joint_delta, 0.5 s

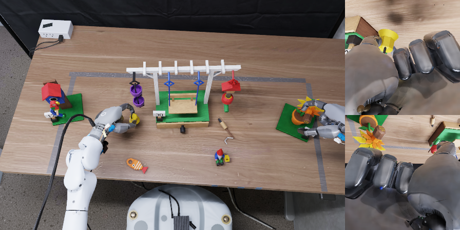R joints -81 -38 44 -125 -9 -2 58, 438 -363 278, 12 52 -85, -95 30 5, 66, tips -54 -127 238, -52 -204 238, -20 -146 137, 1 -146 132, 19 -154 122. L joints 73 13 -6 -113 49 0 -31, 515 201 75, 23 -56 -79, 93 38 0, 23, tips -33 154 231, -34 189 234, -8 146 136, 12 148 130, 31 153 121. Camera 26 25 1133, 43 2 -90, 5 -100 0

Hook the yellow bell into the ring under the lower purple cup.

R500500500500500500500502t500500500i500501500 L483503510515499495499477t500500500i500500500m500500500r500500500
